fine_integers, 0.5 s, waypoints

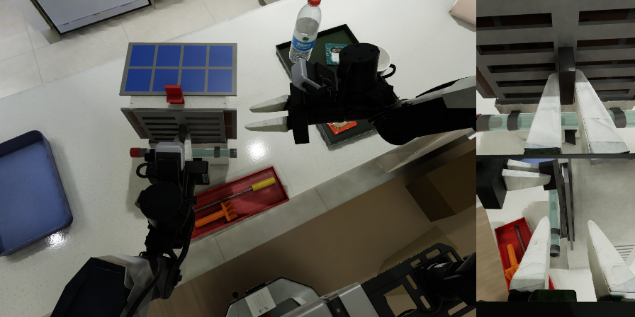R 419 -98 228, 43 86 -26, 88 -46 -9, 30. L 444 41 198, 89 -42 -17, -43 -90 0, 12. Camera 174 48 717, 34 -16 -93, -42 -91 0
41852,-9788,22836,-18048,-10025,-12960,2985,44376,4068,19823,21495,-4814,18181,1198

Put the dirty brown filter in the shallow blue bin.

41818,-10400,21274,-17554,-11178,-13416,3000,44469,4069,19430,21575,-4816,18096,0
